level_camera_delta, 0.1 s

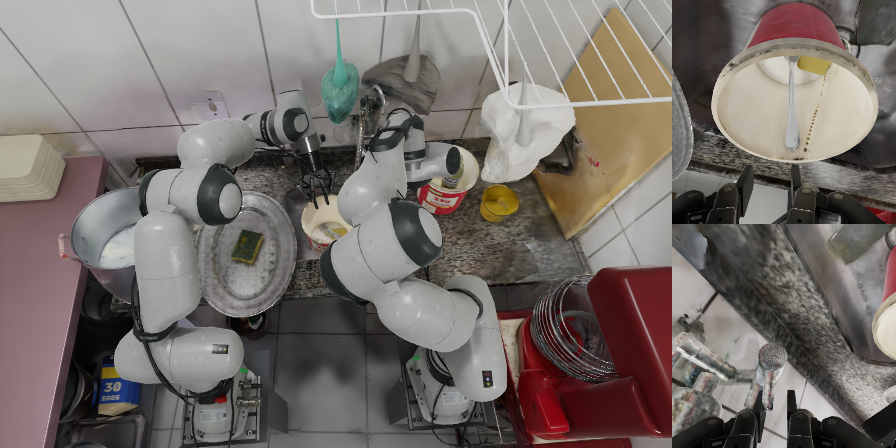R 90 1022 814, -53 64 56, -48 31 -82, 21. L -61 1109 691, 23 80 -56, 91 3 42, 35. Camera 1358, -1 87 48, 100 1 0

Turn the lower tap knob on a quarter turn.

R499508485514492491501 L500500500500500500499
